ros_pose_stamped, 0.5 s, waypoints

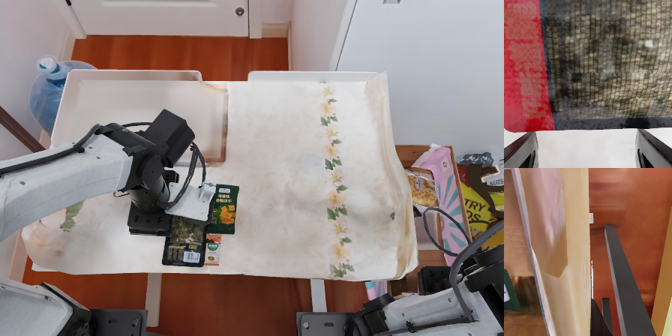R 72 -382 -89, 4 1 -100, -100 0 -4, 4. L 204 116 13, 0 2 -100, -100 5 0, 65. Camera -24 -51 707, 42 1 -91, 1 -100 0
right_pose: {position: {x: 0.0720, y: -0.3821, z: -0.0888}, orientation: {x: -0.707, y: 0.707, z: -0.010, w: 0.018}}
right_gripper: {position: 0.0037}
left_pose: {position: {x: 0.2044, y: 0.1161, z: 0.0133}, orientation: {x: -0.691, y: 0.723, z: 0.008, w: 0.007}}
left_gripper: {position: 0.0645}

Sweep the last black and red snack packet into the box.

right_pose: {position: {x: 0.0719, y: -0.3821, z: -0.0888}, orientation: {x: -0.707, y: 0.707, z: -0.010, w: 0.018}}
right_gripper: {position: 0.0000}
left_pose: {position: {x: 0.2011, y: 0.0337, z: 0.0135}, orientation: {x: -0.717, y: 0.697, z: 0.008, w: 0.002}}
left_gripper: {position: 0.0653}
